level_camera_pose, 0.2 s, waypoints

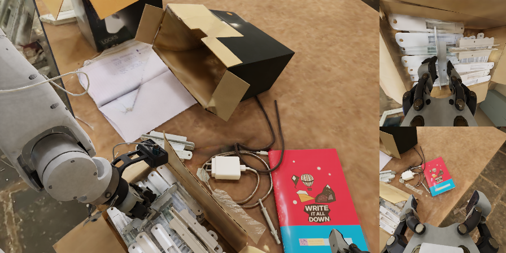R 270 454 117, 32 57 75, 92 -2 -38, 121. L -83 637 243, 47 88 3, 63 -31 -71, 21. Camera 714, 0 81 59, 100 0 0
R568614279532557575592498462121 L479659311547588503563469429021

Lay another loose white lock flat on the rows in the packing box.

L479660311548588504563469428032
